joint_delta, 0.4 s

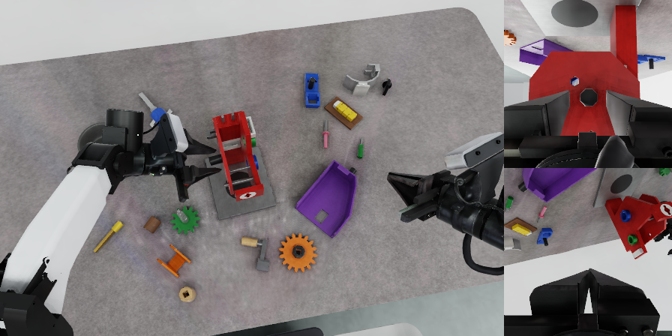R joints -8 62 62 -42 -30 0, 308 -252 262, 70 42 -58, -25 91 34, 0. L joints -15 122 98 -35 54 55, 443 35 139, 7 -86 -50, 100 8 -1, 40. Camera 162 1 748, 38 -6 -92, -16 -99 0

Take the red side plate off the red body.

L500499499501499500460
